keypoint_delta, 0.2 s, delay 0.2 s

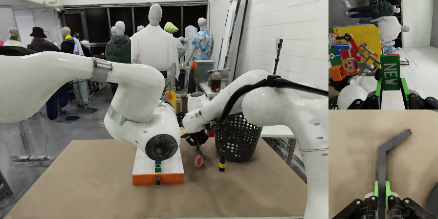R 173 592 998, 5 97 23, 99 -8 13, 13. L -18 206 701, -4 0 100, 0 -100 0, 31. Camera 611, -1 34 94, 100 2 0

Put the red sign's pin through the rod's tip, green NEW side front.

R500500500513499502487501499 L500500500501484501500516501
